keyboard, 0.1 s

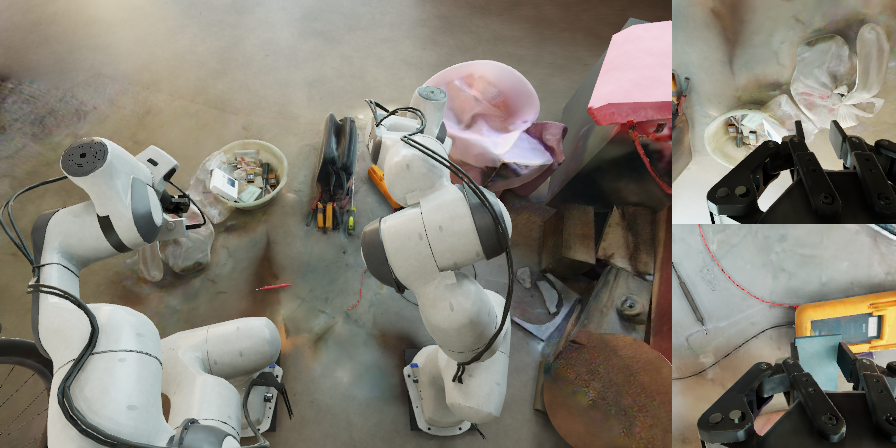R 227 973 659, -1 100 -4, -36 3 93, 42. L -377 782 433, -4 97 25, -99 0 -15, 31. Camera 1117, 1 89 46, 100 -1 0

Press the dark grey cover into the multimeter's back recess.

R> a1 w3 q1 x40 L> x1
